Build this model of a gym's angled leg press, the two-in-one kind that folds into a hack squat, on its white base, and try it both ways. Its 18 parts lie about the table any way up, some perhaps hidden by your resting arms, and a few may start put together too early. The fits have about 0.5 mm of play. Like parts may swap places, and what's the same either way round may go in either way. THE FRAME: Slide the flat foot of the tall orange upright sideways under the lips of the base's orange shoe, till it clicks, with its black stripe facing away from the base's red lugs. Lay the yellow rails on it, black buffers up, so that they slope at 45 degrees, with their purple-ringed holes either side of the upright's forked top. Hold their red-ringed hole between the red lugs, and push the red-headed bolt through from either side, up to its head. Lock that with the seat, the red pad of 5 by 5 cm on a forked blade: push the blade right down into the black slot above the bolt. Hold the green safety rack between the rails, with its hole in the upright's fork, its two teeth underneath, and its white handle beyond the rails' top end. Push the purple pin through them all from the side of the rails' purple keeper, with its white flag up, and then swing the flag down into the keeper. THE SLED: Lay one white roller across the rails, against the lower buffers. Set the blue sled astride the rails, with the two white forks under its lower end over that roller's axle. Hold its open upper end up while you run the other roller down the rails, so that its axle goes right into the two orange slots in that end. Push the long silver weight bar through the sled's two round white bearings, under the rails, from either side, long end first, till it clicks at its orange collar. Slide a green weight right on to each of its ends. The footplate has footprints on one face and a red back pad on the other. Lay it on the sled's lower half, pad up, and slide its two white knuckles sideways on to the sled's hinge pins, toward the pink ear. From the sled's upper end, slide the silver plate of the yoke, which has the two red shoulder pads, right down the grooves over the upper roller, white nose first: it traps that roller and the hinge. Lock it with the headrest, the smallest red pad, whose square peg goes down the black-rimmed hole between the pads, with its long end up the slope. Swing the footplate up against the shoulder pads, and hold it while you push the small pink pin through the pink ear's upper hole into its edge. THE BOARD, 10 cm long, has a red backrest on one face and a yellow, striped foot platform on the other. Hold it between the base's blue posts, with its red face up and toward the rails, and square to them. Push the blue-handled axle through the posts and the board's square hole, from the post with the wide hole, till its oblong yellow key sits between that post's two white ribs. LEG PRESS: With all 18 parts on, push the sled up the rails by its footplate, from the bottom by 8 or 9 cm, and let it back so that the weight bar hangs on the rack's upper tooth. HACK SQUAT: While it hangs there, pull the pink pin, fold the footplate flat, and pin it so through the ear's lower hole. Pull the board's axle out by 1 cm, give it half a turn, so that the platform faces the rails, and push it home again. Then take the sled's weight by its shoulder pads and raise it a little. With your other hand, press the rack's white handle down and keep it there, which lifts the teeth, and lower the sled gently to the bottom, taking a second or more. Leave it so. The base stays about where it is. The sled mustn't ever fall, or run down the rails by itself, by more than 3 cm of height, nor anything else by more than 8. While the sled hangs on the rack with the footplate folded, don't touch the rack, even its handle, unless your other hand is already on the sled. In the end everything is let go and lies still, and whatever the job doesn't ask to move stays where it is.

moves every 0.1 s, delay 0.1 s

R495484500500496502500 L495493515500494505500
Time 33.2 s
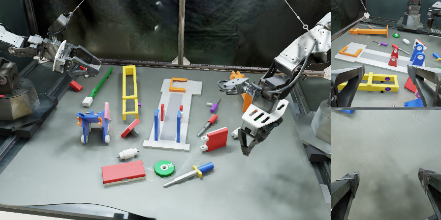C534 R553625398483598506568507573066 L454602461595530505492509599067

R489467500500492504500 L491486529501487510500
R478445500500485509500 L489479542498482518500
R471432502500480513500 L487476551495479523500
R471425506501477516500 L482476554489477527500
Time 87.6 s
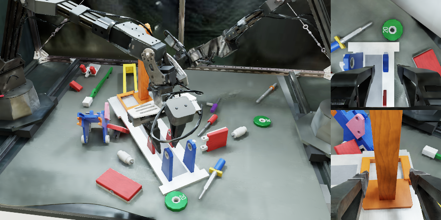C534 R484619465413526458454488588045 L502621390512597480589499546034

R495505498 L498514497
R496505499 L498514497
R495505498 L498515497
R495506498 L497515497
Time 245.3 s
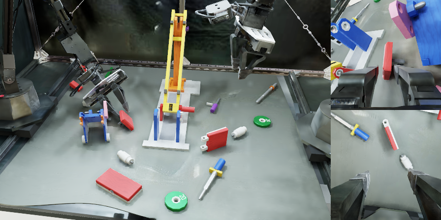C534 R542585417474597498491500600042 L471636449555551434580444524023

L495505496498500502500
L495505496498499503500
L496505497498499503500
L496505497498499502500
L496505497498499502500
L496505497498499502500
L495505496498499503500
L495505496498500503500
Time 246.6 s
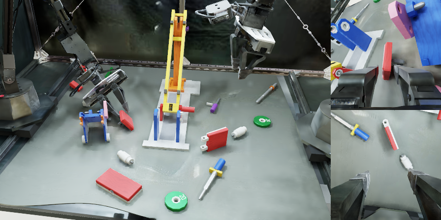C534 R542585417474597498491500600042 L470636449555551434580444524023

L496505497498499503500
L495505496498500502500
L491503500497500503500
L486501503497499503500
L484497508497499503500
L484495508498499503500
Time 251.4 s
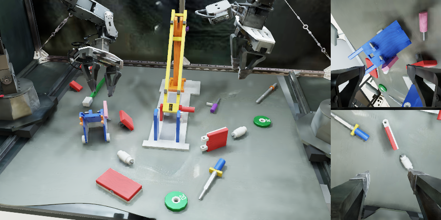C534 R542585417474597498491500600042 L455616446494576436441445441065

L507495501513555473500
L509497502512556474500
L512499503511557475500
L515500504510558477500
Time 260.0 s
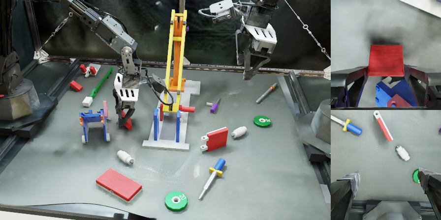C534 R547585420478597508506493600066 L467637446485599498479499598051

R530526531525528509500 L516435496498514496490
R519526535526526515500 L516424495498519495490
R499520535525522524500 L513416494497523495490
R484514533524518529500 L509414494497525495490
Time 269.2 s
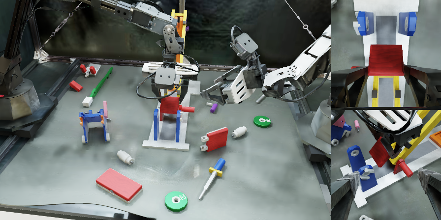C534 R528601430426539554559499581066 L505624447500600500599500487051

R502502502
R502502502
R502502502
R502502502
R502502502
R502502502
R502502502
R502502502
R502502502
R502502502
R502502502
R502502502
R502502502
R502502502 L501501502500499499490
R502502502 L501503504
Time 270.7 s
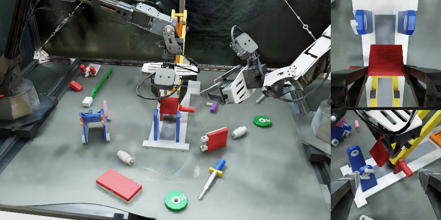C534 R528601430426539554559499581066 L504625447499600500599501488051

R502502502 L501502504
R502502502 L501501504
R502502502 L500500502
R502502502
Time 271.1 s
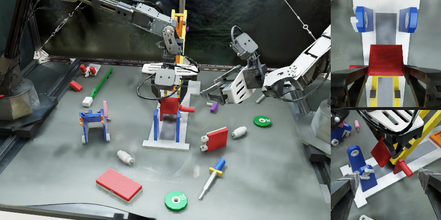C534 R528601430426539554559499581066 L505626448500600500599500488051

R502502502
R502502502
R502502502
R502502502
R502502502
R502502502
R502502502
R502502502
R502502502
R502502502
R502502502
R502502502
R502502502
R502502502
R502502502
R502502502
R502502502
R502502502
R502502502
R502502502
R502502502
R502502502 L501500500
R502502502 L501500501
R502502502 L502500502
R502502502
R502502502
R502502502 L502500501
R502502502 L502500501
R502502502 L502500500
R502502502 L502500500
R502502502 L502500500
R502502502
R502502502
R502502502
R502502502
R502502502
R502502502
R502502502
R502502502
R502502502
R502502502
R502502502
R502502502
R502502502
R502502502
R502502502
R502502502
R502502502
R502502502 L500500501
R502502502 L500502501
R502502502 L500501502
R502502502 L500502502
R502502502 L499503502
R502502502 L499503502
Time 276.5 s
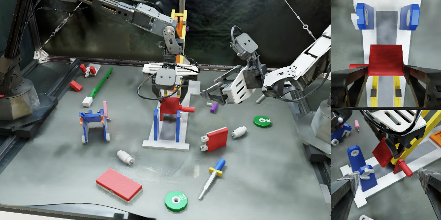C534 R528601430426539554559499581066 L505626449500600500599500488051

R502502502 L499502502
R502502502 L498503502
R502502502 L498505503
R502502502 L498506505
R502502502 L498508507
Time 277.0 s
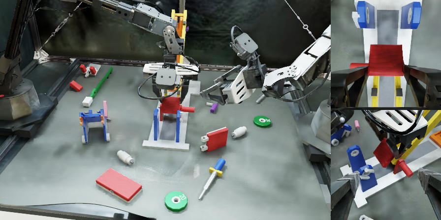C534 R528601430426539554559499581066 L506626449501600500599499488051

R502502502 L499510509
R502502502 L499509509
R502502502 L500500500500500500490
R502502502
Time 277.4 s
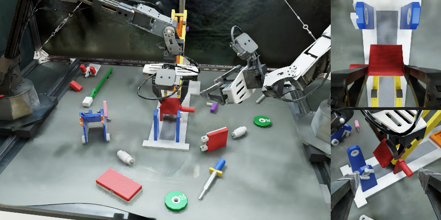C534 R528601430426539554559499581066 L505626449501600500599499487051

R502502502
R502502502
R502502502 L500498499
R502502502 L499496497
R502502502 L500496496
R502502502 L500496496
R502502502 L500497497
R502502501 L501497497
R502502502 L500497497
R502502502 L500497497
R502502502 L501497497
R502502502 L500497497
R502502502 L500497497
R502501502 L500497497
R502501501 L500497497
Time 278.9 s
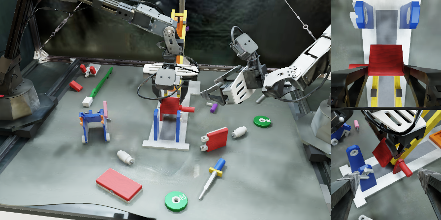C534 R528602430426539555559498581066 L505626449500600500599500487051

L500497497
L500497497
L501497497
L501497498
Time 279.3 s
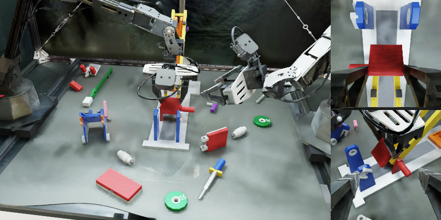C534 R529602431426539555559497581066 L505626449500600500599500488051

L501497499
L501498499
L501498499
L501498499
L500498498
L501498499
L501498499
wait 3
L498496499
L497494498501499501490
L497495498
L498496498
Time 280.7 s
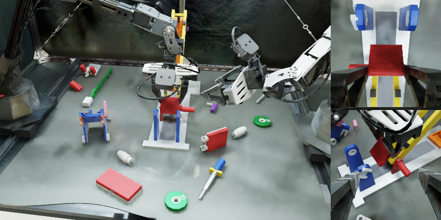C534 R529602431426539555559497581066 L505626448499600501599501488051

L500497499
L501497500
L501497500
L501497500
L501497500
L501497500
L500497500
L500498500
L501498500
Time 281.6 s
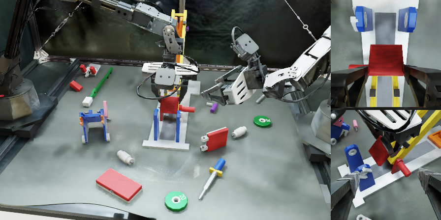C534 R529602431426539555559497581066 L505625448499600501599501488051

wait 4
L500502502
L500504503
L500504503
L499504503
L498504502
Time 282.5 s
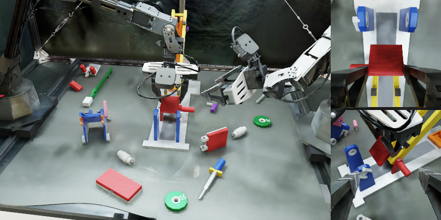C534 R529602431426539555559497581066 L505625448500600501599500488051

L498504502
L498504502
L498504502
L498504502
L498503502
L498503502
L498503502
L498503502
L498503502
L498503501
L499502501
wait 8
L500502500
L500503500
L499503500
L500502500
L500502500
L499502500
L499502500
L499502500
L499502500
L499502500
L499502500
hold
hold
hold
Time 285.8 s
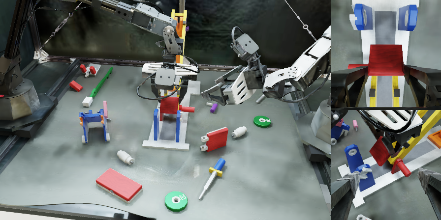C534 R529602431426539555559497581066 L505626449499600501599501488051

hold
L501500500
L501501501
L501501502499501500490
L501501502
L501501502
L501501501
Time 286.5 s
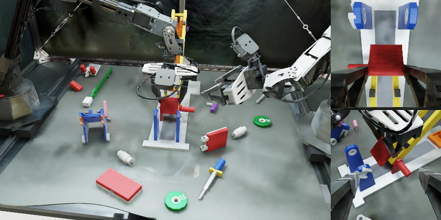C534 R529602431426539555559497581066 L505626449499600500599501488051

L500502502
L500501503
L500503503
L501504504
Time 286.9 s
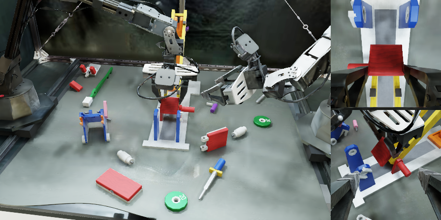C534 R529602431426539555559497581066 L505627450500600500599500487051

L500505505
L500506507
L501504505
L500505505
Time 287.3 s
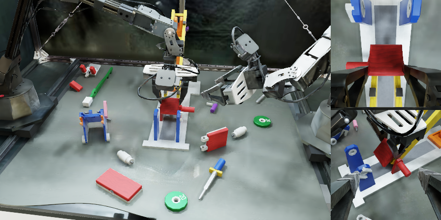C534 R529602431426539555559497581066 L505628451500600500599500487051

L500505505
L500504504
L500503504
L500504504
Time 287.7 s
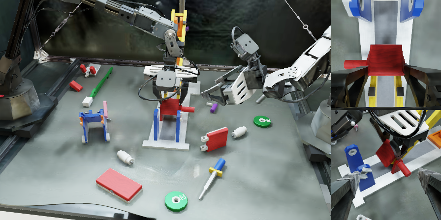C534 R529602431426539555559497581066 L505630453500600500599500488051

L500504504
L500505505
L500505505
L500506507
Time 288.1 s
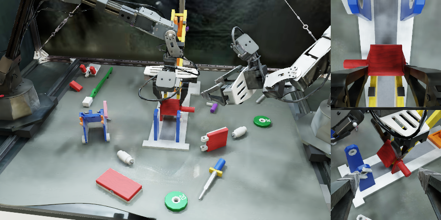C534 R529602431426539555559497581066 L506630453500600500599500487051

L500500500
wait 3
L500500501500500500514
L501500500500500500511
L500500500500500500508
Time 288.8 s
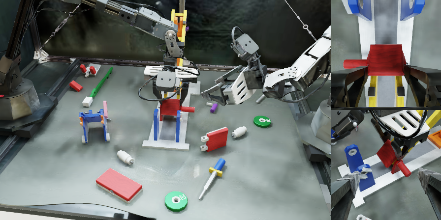C534 R529602431426539555559497581066 L506630453500600500599500487056

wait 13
L500495500
L500489500
L501482500
L502476500
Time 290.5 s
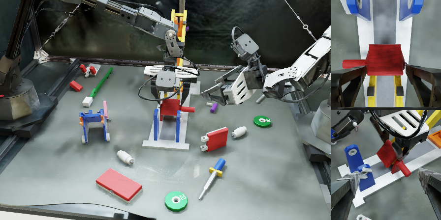C534 R529602431426539555559497581066 L505630453498600500599502487061

L504469500
L505464500500500497500
L504471501500500497500
L504481500500500497500
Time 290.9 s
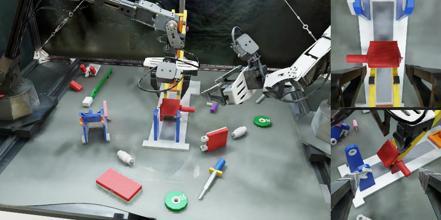C534 R529602431426539555559497581066 L505623454497600500599503487061

L504487500500500497500
L504488500500500497500
L504489499500500497500
L504489499500500497500
L504489499500500497500
L504489499500500497500
L504489499500500497500
L504489499500500497500
L504489499500500497500
L504489499500500497500
L504489499500500497500
L504489499500500497500
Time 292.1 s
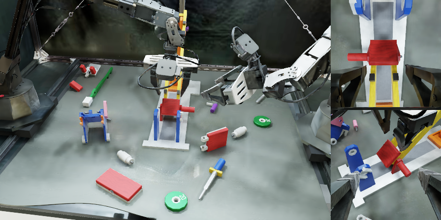C534 R529602431426539555559497581066 L505622454497600500599503487061

L503490499
L501495499
L501497499
hold
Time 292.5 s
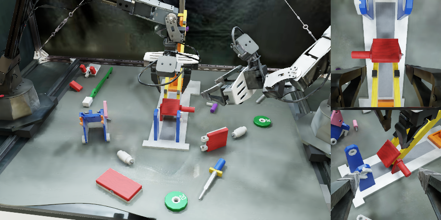C534 R529602431426539555559497581066 L506620454499600500599501487061

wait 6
L495484502499496501492
L491469504498491502492
L478461517497475505500
L467461531496461507500
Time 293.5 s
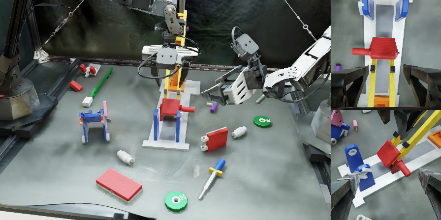C534 R529602431426539555559497581066 L503613454498600499600502496053

L458471540496450509500
L453483541497446511500
L448496536497445513500
L447502530496446513500
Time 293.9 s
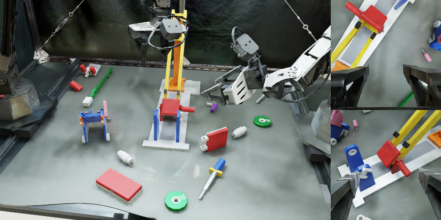C534 R529602431426539555559497581066 L490602467491599492582512556053

L447505524496446514500
L447507521497446515500
L447510515497446516500
L447512512497446517500
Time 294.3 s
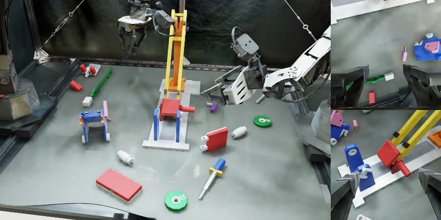C534 R529602431426539555559497581066 L472601477486597481524522595053

L448514507496446518500
L449516503496447518500
L452520499496447519500
L454523496495447520500
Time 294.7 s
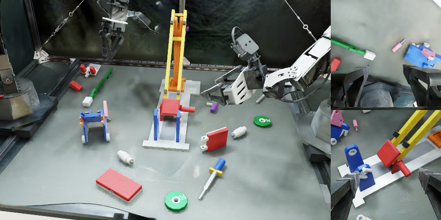C534 R529602431426539555559497581066 L454604480484594468453521586053

L456534493495448521500
L458542490494450521500
L468550490495462517500
L476554491496473513500
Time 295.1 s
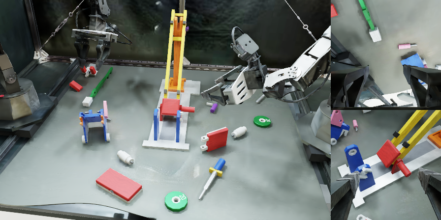C534 R529602431426539555559497581066 L440614478488589456408507539053

L485548492496486508500
L490540494496494506500
L493526495497498504500
L493515495497500504500
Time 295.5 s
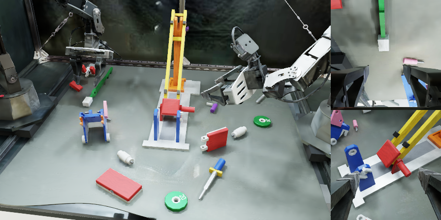C534 R529602431426539555559497581066 L437627477491588454402502522053

L493510495497500503500
L492509495497500503500
L493508495497500503500
L493508496497501503500
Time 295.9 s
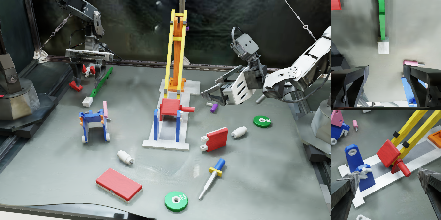C534 R529602431426539555559497581066 L437628477491588454402501521053

L493508496497501503500
L493508496497500504500
L493508496497500504500
L493507496497500503500
L493507496497500503500
L493507496497500503500
L493507496497500503500
L493507496497500503500
L493507496497500503500
L493507496497500503500
L493507496497500503500
L494506497497500503500
L497504498
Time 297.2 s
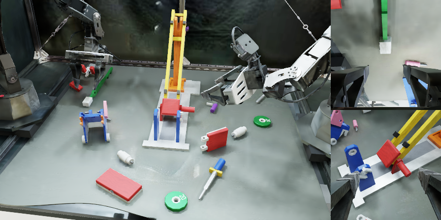C534 R529602431426539555559497581066 L436630476490587452402500521053

L498502499
L499501499
L499501499
L499501499
hold
L499501499
hold
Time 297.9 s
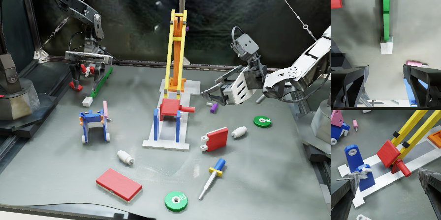C534 R529602431426539555559497581066 L435630476489587451402499521053

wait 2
L499504500
L499506500
L500506500
L500507500
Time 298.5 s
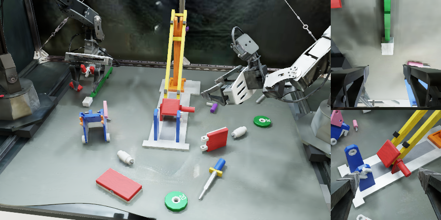C534 R529602431426539555559497581066 L435631476488586451402499521053

L500508500
L500507500
L500507500
L500508500
